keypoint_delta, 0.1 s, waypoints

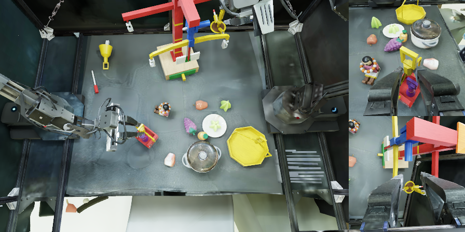R 127 416 396, -57 78 28, -28 -50 82, 27. L -118 680 158, 90 44 1, 2 -1 -100, 15. Camera 828, 0 96 29, 100 0 0

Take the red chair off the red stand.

R500499499503503496500499504 L500507499501499518501499488
